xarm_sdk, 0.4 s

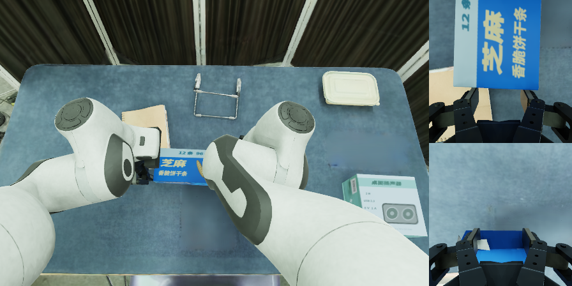R 461 -64 111, -2 21 -98, -100 -6 1, 52. L 466 175 113, 1 -20 -98, -100 -2 -1, 52. Camera 255 14 849, 36 -2 -93, 1 -100 2
right.set_servo_cartesian([461.0, -63.9, 111.0, 179.5, 12.4, -86.8])
right.set_gripper_position(522)
left.set_servo_cartesian([465.8, 174.6, 112.6, -179.6, -11.4, -88.9])
left.set_gripper_position(524)

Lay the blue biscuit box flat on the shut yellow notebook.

right.set_servo_cartesian([510.9, -8.1, 107.3, 180.0, 12.0, -83.7])
left.set_servo_cartesian([499.5, 215.9, 107.7, -180.1, -12.0, -87.6])
